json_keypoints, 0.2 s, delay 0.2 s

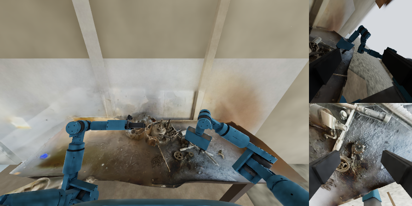R 483 -268 85, 0 1 -100, -65 -76 -1, 72. L 441 68 339, 0 -100 1, -70 1 71, 72. Base. Camera 53 2 697, 87 0 -49, 0 -100 0
{"right": {"points": [482.3, -268.7, 205.3, 512.5, -232.9, 85.6, 453.0, -303.1, 85.0]}, "left": {"points": [440.7, 188.4, 338.4, 408.2, 68.6, 371.9, 472.8, 68.1, 306.5]}, "base": [0.0, 0.0, 0.000]}

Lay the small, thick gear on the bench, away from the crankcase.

{"right": {"points": [483.1, -266.8, 191.4, 507.0, -238.5, 71.7, 460.6, -293.4, 71.0]}, "left": {"points": [440.6, 188.3, 338.5, 408.0, 68.6, 371.9, 472.8, 68.0, 306.6]}}
